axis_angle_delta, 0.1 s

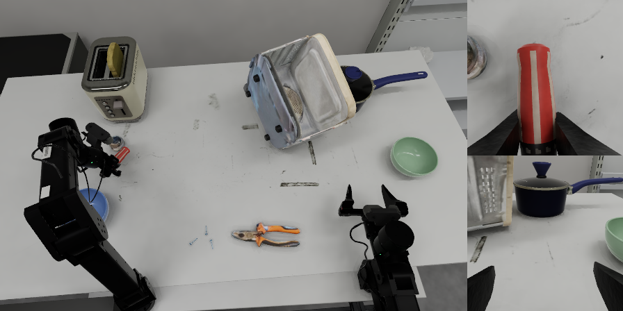R 236 -330 78, 98 -13 -17, -12 -99 5, 88. L 385 404 64, 30 -25 -92, -64 -77 0, 28. Camera -41 53 857, 47 -2 -88, -7 -100 -2

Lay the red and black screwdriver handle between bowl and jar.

left position: -0.4 3.4 -0.9; rotation: -0.19 0.17 0.97 3.2; gripper: 1.0
